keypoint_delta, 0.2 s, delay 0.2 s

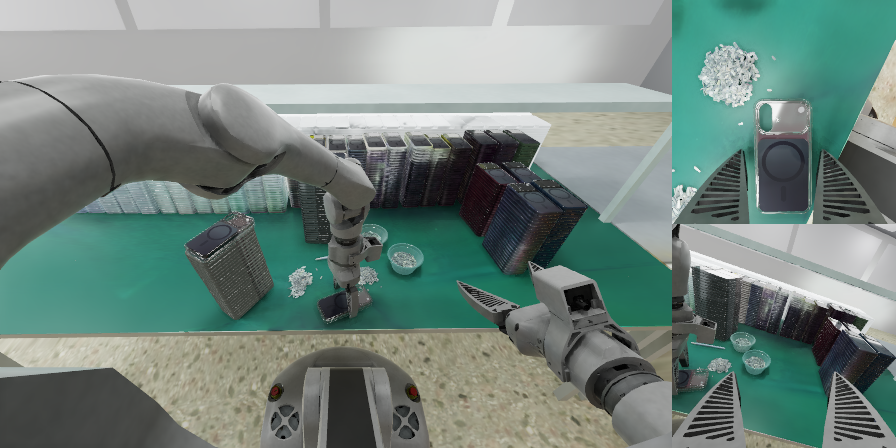R 298 396 331, 3 40 92, 95 -30 10, 119. L 25 662 473, 0 100 0, 40 0 -92, 95. Base. Camera 688, 0 63 78, 100 0 0

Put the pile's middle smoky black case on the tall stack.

R500500500 L497502499493500514505500486
